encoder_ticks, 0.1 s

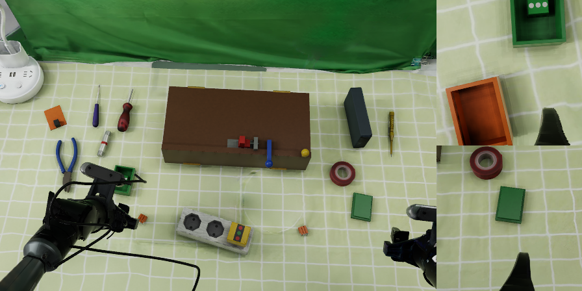R joints -16 54 -37 15 42 -23, 247 -330 178, 58 0 -82, 0 -100 0, 58. L joints -12 80 -40 1 33 3, 282 247 76, 34 -7 -94, -23 -97 0, 39. Camera 11 9 1027, 42 3 -91, 7 -100 0
1871,2667,1626,2215,2528,1791,58,1908,2958,1594,2054,2424,2082,39

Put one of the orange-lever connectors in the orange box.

1871,2667,1626,2215,2528,1791,60,1866,2988,1564,2049,2458,2102,37
